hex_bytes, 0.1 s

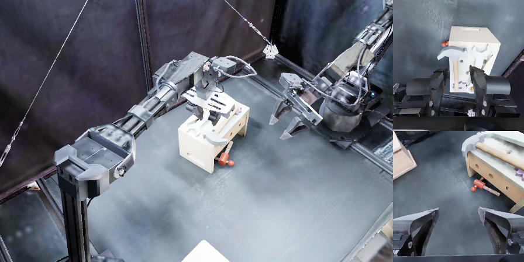R 231 747 688, -66 68 -32, -26 19 94, 63. L 30 682 663, 14 97 22, -82 -1 57, 33. Camera 906, 0 74 67, 100 0 0

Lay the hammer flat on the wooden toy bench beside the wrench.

8008008008008008000007FE8097F8800800800716
